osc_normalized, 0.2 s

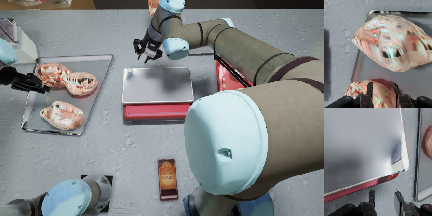R 587 93 170, 8 43 -90, 14 89 43, 30. L 413 517 170, 4 -43 -90, -8 90 -44, 29. Camera 80 -11 767, 39 1 -92, 1 -100 -1

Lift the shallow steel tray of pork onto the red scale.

[0.012, 0.369, -0.004, 0.000, 0.000, -0.015, 0.33, -0.054, 0.365, -0.003, -0.001, 0.003, 0.027, 0.32]
